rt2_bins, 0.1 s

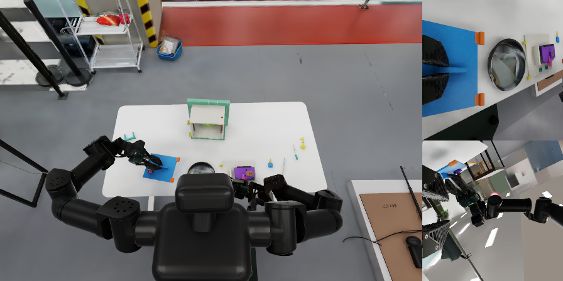R 268 -27 171, 20 95 25, 38 -31 87, 29. L 376 249 81, -13 -70 -70, -98 17 1, 8. Camera -122 -30 1256, 49 1 -87, 1 -100 -1

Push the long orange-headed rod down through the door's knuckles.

0 130 120 129 134 140 122 174 128 128 128 128 128 128 255
